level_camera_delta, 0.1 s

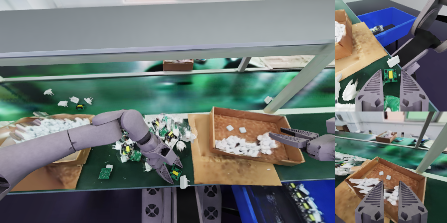R 452 492 245, -25 70 67, 94 1 34, 55. L 21 621 117, 47 82 -32, -57 0 -82, 66. Camera 646, -2 80 60, 100 2 0

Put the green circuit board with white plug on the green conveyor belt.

R500500500500500500502 L500500500500500500498
